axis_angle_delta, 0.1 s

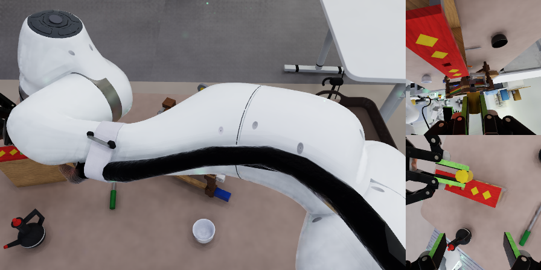R 404 302 200, 3 42 -91, 46 -81 -36, 88. L 474 375 192, 19 -78 -59, 98 15 11, 20. Camera 12 -52 743, 63 2 -78, 3 -100 0

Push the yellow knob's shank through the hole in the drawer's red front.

right position: -0.4 1.9 -0.7; rotation: 0.67 0.26 0.70 2.2
left position: -1.5 1.0 0.0; rotation: -0.94 0.33 0.09 6.0; gripper: 0.0
